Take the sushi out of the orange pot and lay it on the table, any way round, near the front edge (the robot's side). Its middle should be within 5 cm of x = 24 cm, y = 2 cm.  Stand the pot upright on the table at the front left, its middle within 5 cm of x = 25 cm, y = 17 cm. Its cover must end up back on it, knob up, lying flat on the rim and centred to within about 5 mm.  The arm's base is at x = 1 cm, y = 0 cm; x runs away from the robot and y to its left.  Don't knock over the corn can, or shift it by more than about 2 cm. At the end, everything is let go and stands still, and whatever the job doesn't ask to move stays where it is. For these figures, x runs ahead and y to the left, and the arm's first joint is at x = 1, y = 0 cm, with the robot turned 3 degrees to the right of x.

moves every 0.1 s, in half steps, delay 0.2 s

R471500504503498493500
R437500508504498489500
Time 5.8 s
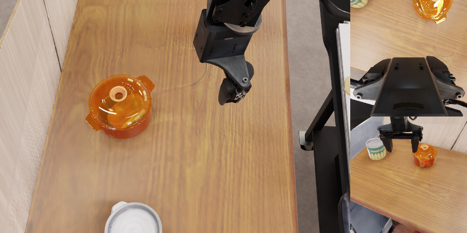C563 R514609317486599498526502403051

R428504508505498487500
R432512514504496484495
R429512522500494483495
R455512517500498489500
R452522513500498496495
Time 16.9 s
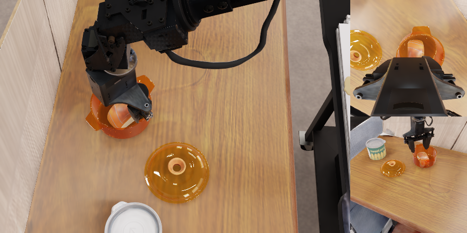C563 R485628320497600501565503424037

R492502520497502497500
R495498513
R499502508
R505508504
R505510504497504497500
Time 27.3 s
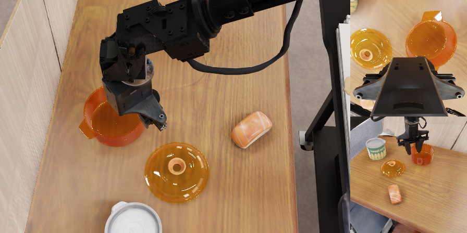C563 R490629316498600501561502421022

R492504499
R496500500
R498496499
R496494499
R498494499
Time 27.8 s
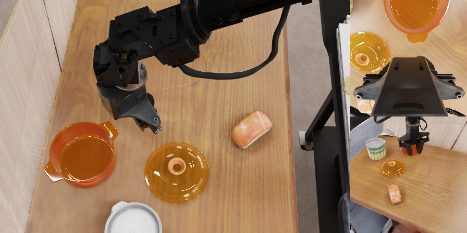C563 R489631316499600501561502421022

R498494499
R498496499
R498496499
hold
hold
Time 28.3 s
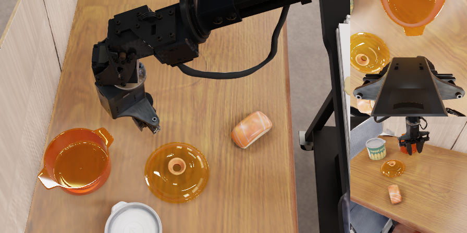C563 R489630316498600501561502421022

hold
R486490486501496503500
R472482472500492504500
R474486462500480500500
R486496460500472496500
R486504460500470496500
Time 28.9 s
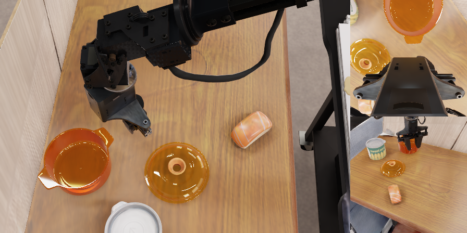C563 R485627312497600501566503425022

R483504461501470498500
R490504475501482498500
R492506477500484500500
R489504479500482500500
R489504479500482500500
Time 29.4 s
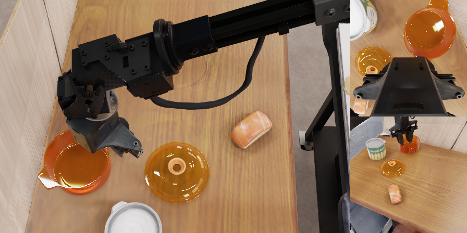C563 R482627304498600501581502441022

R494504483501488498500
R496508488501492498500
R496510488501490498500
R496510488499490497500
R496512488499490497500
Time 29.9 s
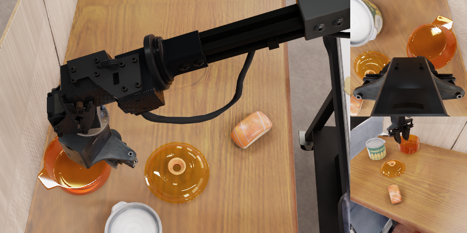C563 R480628300499600501587502451022

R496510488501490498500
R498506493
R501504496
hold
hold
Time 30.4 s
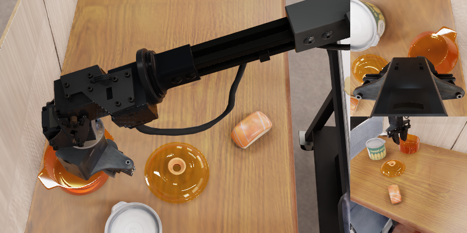C563 R479630298500600501590501456022

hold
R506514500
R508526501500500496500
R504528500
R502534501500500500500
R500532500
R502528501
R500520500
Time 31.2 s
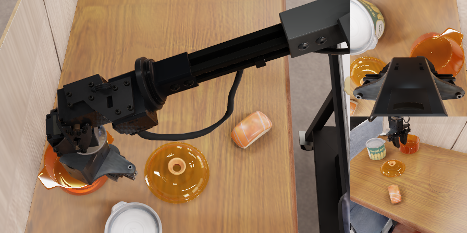C563 R479635298501600501590500456022

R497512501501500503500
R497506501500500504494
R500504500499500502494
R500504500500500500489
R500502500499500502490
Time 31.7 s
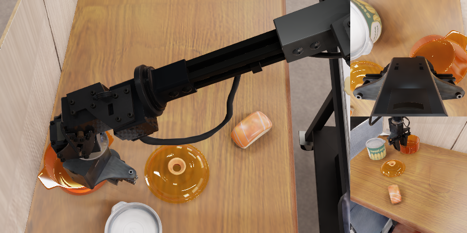C563 R479637298500600501590500456017

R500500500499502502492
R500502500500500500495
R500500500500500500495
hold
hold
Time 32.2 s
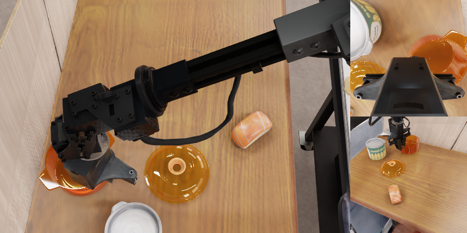C563 R479637298499600501590501456004

R494478500499500504504
R488452498499500508500
R496430500500500504500
R504418501501500498500
R498438499
R496470500
R500488500
R500490500
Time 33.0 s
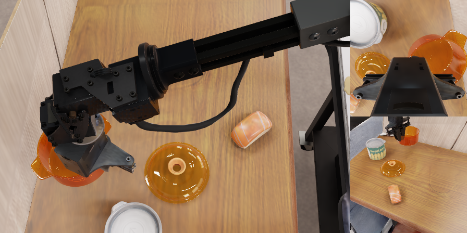C563 R479627298500600501590501456004

R498490499
R498490499
R500494500
R498494499
R498494499
hold
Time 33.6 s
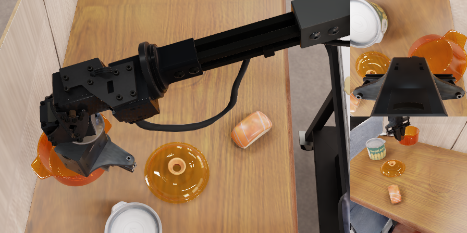C563 R479626298500600501590500456004

hold
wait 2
R520480493
R538460485
R556460477499500497500
R567476472
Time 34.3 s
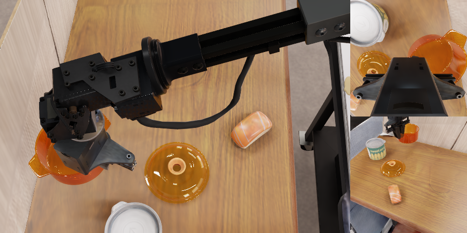C563 R482621297498600501590502457004

R571486472500502494500
R543490483
R542494480
R559500476501502503500
R563500471
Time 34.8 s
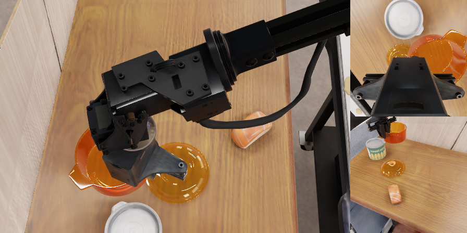C563 R496617292503600501590498457004

R563498465
R564502467
R563504471
R563512471
R565516472
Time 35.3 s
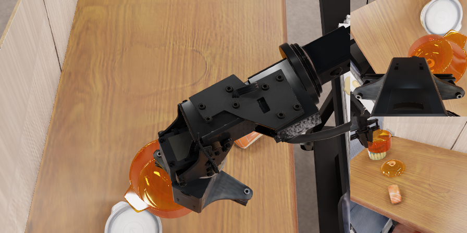C563 R512617284503600500590498456004

R566518474
R561530476503496499500
R557542479
R554546482503498497500
R539548489
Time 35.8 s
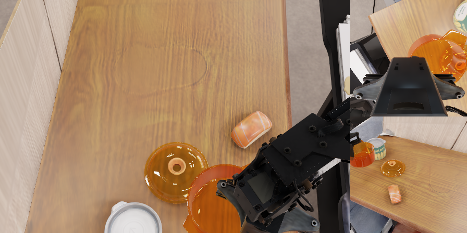C563 R528624277503600501590497456004

R522546493
R517546500503500497500
R514542501504500495500
R510530502
R506526502503502499500
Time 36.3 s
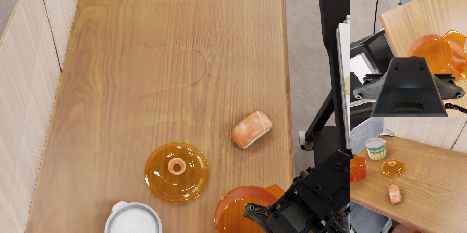C563 R533631275503600501590497457004

R502526501
R502526501501500503500
R503526503
R506524502
R500520500499502502500
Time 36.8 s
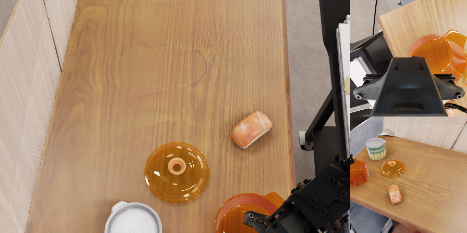C563 R533635274502600500590498457004

R496516499499502504500
R499512502
R501512503
R502510505500500500520
R502510505500500500520
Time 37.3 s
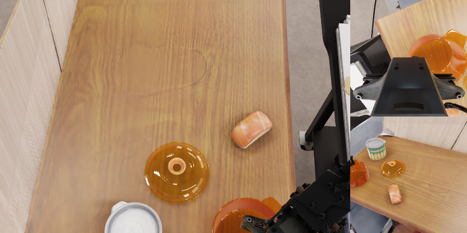C563 R532636274500600499590500457004

R505510504503502499514
R502510505
R503508503
R503506503
hold
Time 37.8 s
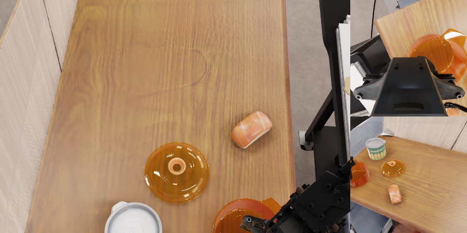C563 R532637274500600499590500456023

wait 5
R490464492495498507500
R481430484491498512500
R467432508495500507500
R455448534497502501500
R461468540
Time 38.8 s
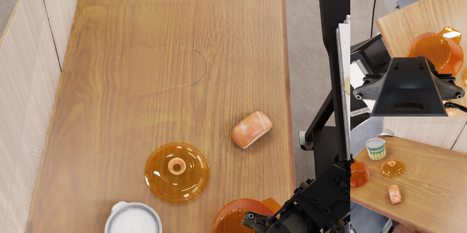C563 R530631274497600498591502458023

R453482548500506496511
R447490552501504496511
R451496548500506496507
R453500548500504496509
R448500551499504497508
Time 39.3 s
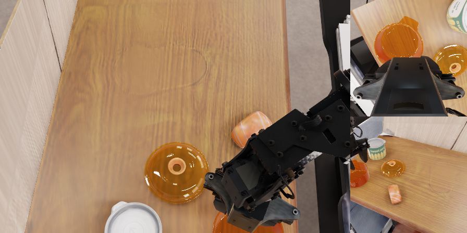C563 R519627285498600500591502458034

R450500547499506497500
R456506541497506497500
R465510534
R471508530
R475504525
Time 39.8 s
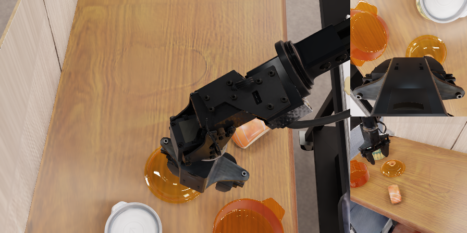C563 R507628296499600501590501457041

R485502516
R490504509
R490506505
R488510504
R487508506
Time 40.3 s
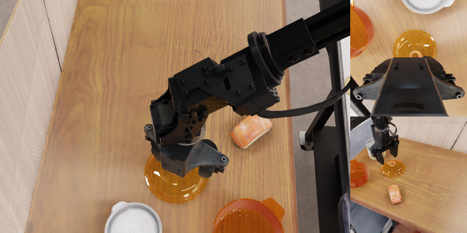C563 R505630299500600501590500456041

R490508505
R488506504497500503500
R489504502
R491500501
R494498500
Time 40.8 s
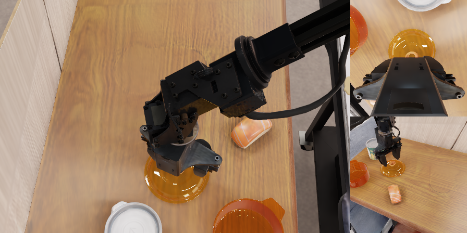C563 R503633300501600501590500457041

R492496499
R492496499
R494496500
R494496500
R494496498
hold
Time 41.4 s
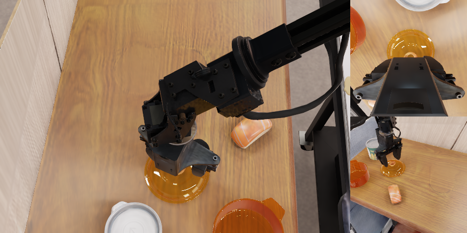C563 R503633300501600500590499457041

hold
hold
R506512502501500498500
R512526502502500494500
R510530502
R506530502
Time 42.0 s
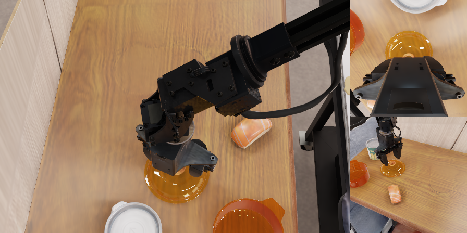C563 R502635300500600500590500457041

R504520501500502500500
R504512501
R504506501501500498494
R506504502501500498494
R506504500501500498488
